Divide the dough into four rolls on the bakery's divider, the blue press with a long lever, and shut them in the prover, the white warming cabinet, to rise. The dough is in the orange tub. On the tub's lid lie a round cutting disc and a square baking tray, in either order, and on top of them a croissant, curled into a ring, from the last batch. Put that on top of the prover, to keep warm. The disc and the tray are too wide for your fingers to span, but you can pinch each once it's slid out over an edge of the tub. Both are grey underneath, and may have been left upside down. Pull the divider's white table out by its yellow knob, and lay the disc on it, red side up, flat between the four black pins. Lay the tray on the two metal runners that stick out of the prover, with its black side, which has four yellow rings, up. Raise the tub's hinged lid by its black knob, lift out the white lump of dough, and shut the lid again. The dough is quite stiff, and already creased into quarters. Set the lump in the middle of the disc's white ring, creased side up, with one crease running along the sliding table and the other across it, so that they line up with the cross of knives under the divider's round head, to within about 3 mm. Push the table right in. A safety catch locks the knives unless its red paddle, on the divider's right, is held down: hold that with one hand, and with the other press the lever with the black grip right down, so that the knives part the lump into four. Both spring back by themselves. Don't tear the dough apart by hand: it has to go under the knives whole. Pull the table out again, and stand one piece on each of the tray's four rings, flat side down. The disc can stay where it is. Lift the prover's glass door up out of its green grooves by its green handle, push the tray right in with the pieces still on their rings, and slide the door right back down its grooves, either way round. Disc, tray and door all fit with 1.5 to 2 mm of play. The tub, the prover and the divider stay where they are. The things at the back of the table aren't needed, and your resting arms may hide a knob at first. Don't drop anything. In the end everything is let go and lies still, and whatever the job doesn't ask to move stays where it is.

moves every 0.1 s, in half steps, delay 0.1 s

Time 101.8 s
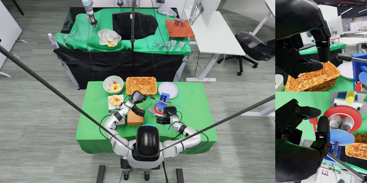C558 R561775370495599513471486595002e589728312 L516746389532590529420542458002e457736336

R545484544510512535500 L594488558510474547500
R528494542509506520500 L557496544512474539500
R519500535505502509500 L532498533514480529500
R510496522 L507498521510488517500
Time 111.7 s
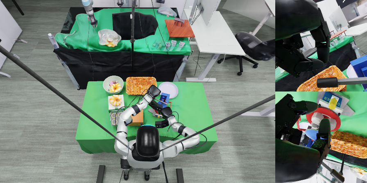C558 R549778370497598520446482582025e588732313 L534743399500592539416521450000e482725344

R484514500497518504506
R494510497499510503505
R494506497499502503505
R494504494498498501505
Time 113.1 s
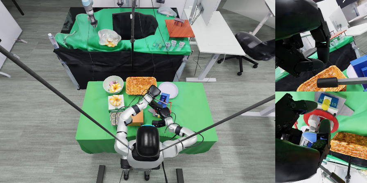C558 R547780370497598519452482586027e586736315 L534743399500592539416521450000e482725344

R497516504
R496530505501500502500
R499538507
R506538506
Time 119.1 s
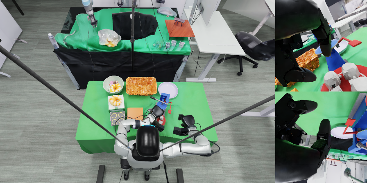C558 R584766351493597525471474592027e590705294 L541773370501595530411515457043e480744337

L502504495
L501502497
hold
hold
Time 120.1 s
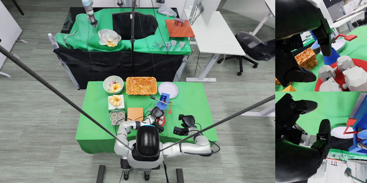C558 R584766351493596525471474592027e590705294 L542779370502595530410515458043e481747336

L498532505
L497520504
L498510501
L499504498497502499475
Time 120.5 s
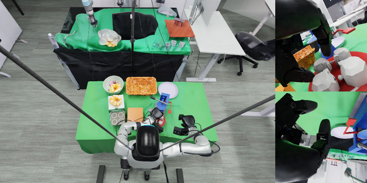C558 R584766351493596525471474592027e590705294 L542784370502595531410515458043e482748334

L499504498497502499475
L499504498497502499482
L499502498500500500493
L499502498500500500493
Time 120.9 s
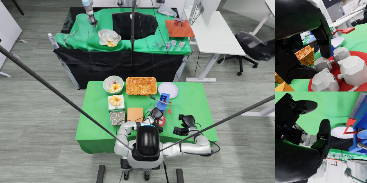C558 R584766351493596525471474592027e590705294 L542784370502595530410515459030e482748334

L499502498500500500493
hold
hold
L499482498
L499462498
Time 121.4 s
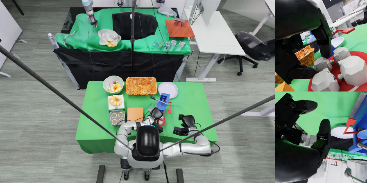C558 R584766351493596525471474592027e590705294 L542784370502595530410515459030e481748335

L494442501499504498490
L486432508499504498490
L445446512497518499490
L403466519496530500490
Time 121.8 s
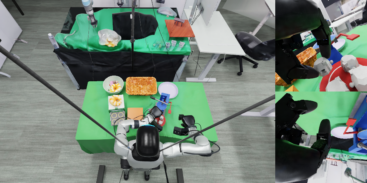C558 R584766351493596525471474592027e590705294 L538776371501596528409513461030e476744337

L374480515498538497490
L369488504499542494490
L364492498501534493490
L366490497502528492490
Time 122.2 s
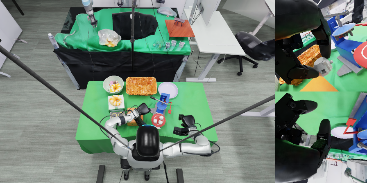C558 R584766351493596525471474592027e590705294 L512775375504596528403510477030e454736334

L358490499501514493490
L351490500501506493490
L347490500499494494490
L342490501500484496490
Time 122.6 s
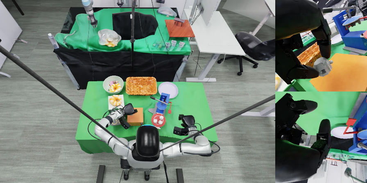C558 R584766351493596525471474592027e590705294 L486775374508596527402512485030e441729326

L350494506501472497490
L356498509503466496490
L388512517507468496490
L413524521509470500490
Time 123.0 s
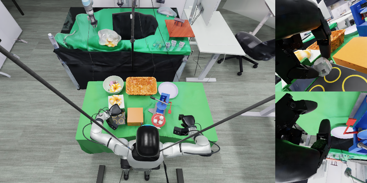C558 R584766351493596525471474592027e590705294 L461777373506596526405514472030e437726320

L448528517507480501490
L468526513505488502490
L480520509504494503490
L481518506504494503490
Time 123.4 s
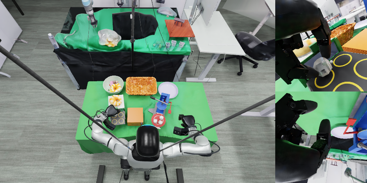C558 R584766351493596525471474592027e590705294 L455782375505596529408515464030e438730321

L482508505504494503490
L482502505503494501490
L486500503501496502521
L485500502499496503521
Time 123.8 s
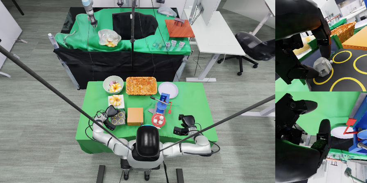C558 R584766351493596525471474592027e590705294 L454784376506595530408517464031e439731322

L485498502499496503514
L487496505501496502510
L490496506503496501507
L493494504503496501506
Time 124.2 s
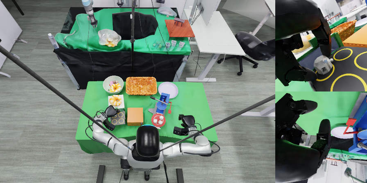C558 R584766351493596525471474592027e590705294 L453785375504596529408515463040e439732322

L499496503503498501505
L501496502502498499505
L500500500500500500505
L500500500500500500505
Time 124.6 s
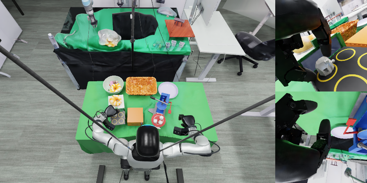C558 R584766351493596525471474592027e590705294 L452784376503595530409515462041e439731322

L499500498500500500505
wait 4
L500480500
L500460500
L512442500499504498500
L528436501499510494500
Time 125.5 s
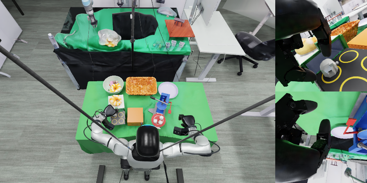C558 R584766351493596525471474592027e590705294 L451779376502595530409514462041e437728321

L574454493498534492500
L613472485496556489500
L645492477497576490505
L654504469500584491505
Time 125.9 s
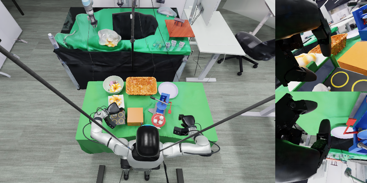C558 R584766351493596525471474592027e590705294 L468772374516595527403520488042e440726324

L657510465505586497505
L655510462510586501505
L653510463517584506505
L653510463524584507505
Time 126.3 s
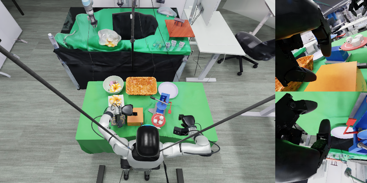C558 R584766351493596525471474592027e590705294 L494773369530593520409522534042e449729333

L650508465535580510505
L647508469543576511505
L629506472546564509505
L609506478546552509505
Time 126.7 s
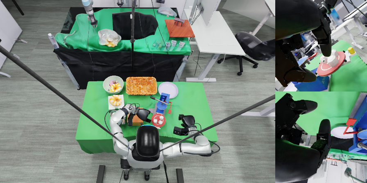C558 R584766351493596525471474592027e590705294 L522774361537590522437507577043e467730342

L576504488538536506505
L557500491530526504500
L527500499517514502500
L513498499510506501500
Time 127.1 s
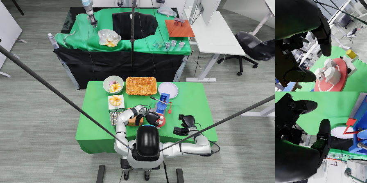C558 R584766351493596525471474592027e590705294 L536775358540586530455490589043e479729344

L505498502
L507496501
L506496499
L506496499
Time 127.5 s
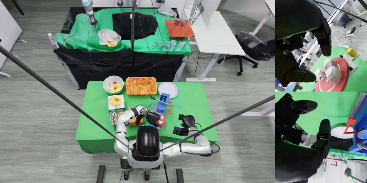C558 R584766351493596525471474592027e590705294 L536775358540586532455488589043e479729344

L504496500
L503498501
L502498499
hold
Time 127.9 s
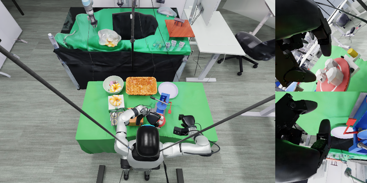C558 R584766351493596525471474592027e590705294 L537775358540585533456487589043e480729344

hold
L503514501
L505528504
L504540507
L499544510
L498538508
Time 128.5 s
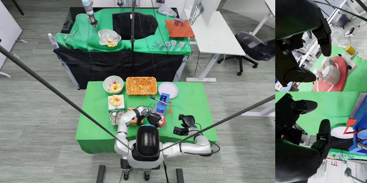C558 R584766351493596525471474592027e590705294 L538779358541585532457487589043e483731343

L498530508
L496524505
L495522503
L497516502
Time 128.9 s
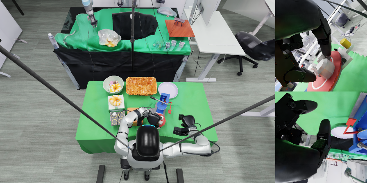C558 R584766351493596525471474592027e590705294 L539783359541585533457487589043e486734342

L496510500
L496506500499498503474
L496506497497498504474
L496506497497498504482
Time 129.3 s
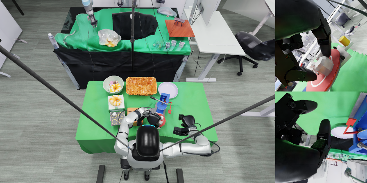C558 R584766351493596525471474592027e590705294 L539784360541585533456486589035e486734341

L496506497498498501493
L498504497498500501494
L496504497498500501494
L497504499498500501504
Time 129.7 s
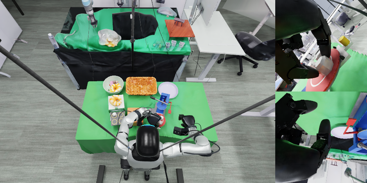C558 R584766351493596525471474592027e590705294 L539784360541585533456486589030e486734341

L498504497
L499504498
hold
L497504499
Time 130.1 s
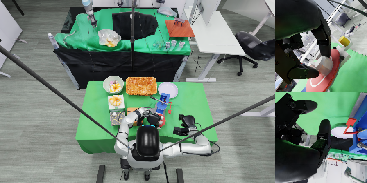C558 R584766351493596525471474592027e590705294 L539784360541585533456487589030e486734341

hold
L499484498
L497464499
L491444500498496501500
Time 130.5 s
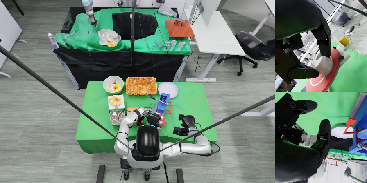C558 R584766351493596525471474592027e590705294 L538784360539586533456486589030e485733342

L491430505498494497500
L451444516497482495500
L416460526496472493500
L386476534496458493500
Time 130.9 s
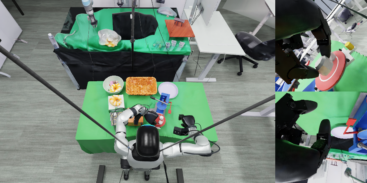C558 R584766351493596525471474592027e590705294 L529776363534587535448486584030e475729343

L381484532498454492500
L373486534501446493500
L372484537505440493500
L371482535508434493500
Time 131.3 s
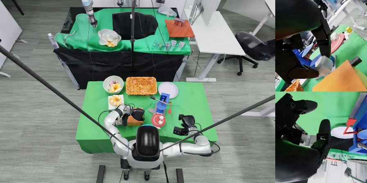C558 R584766351493596525471474592027e590705294 L503777369520589541423488563030e454727337

L370480538509430495500
L376482537510430494500
L382486538513432495500
L412500535513446495500
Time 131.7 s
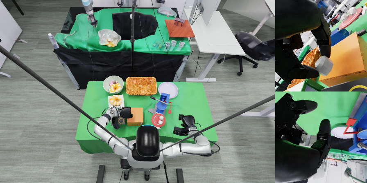C558 R584766351493596525471474592027e590705294 L477777373499588547404486524030e442726327

L439512534514458497500
L468518529512476498500
L485520522510488497500
L494514517510496497500
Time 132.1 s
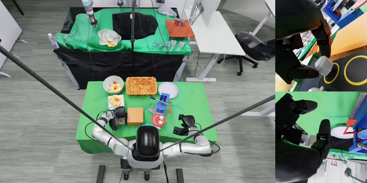C558 R584766351493596525471474592027e590705294 L468782376489587548401486502030e439728323

L492512514507498501500
L492502511507498501500
L494498510
L496498505503498501521
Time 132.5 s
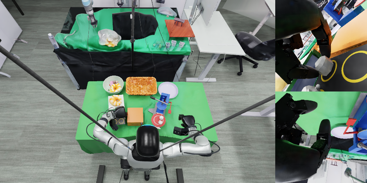C558 R584766351493596525471474592027e590705294 L467784377490586550401488501030e440730324

L496498505501498502521
L496498505503498501514
L498492508504500500510
L498492508504500500508
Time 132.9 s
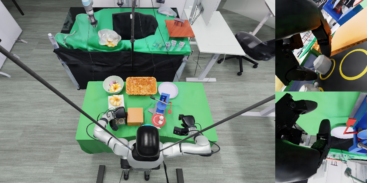C558 R584766351493596525471474592027e590705294 L467785377489586549401487501038e440730324

L497492506504500500506
L498494505504500500505
L500496504503500501505
L498498501501500502505
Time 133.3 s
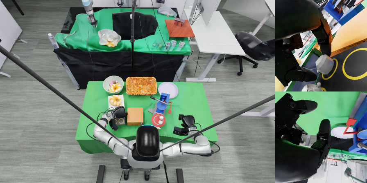C558 R584766351493596525471474592027e590705294 L467784378489585551401487501041e440730324

L500498500500500500505
L500498500500500500505
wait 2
L502478499
L500458500
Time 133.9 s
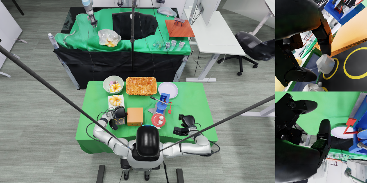C558 R584766351493596525471474592027e590705294 L466784378489585551401486500041e440730324

L511444496498500497500
L522442495494502494500
L569458484485512490500
L608476476479520487500
